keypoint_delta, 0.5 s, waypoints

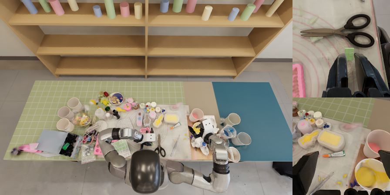R 288 814 239, -30 61 73, 94 5 34, 81. L 37 962 157, 60 78 -19, -13 -14 -98, 11. Camera 1024, 1 89 45, 100 -1 0

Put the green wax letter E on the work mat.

R500500500 L526504486430539513439532498
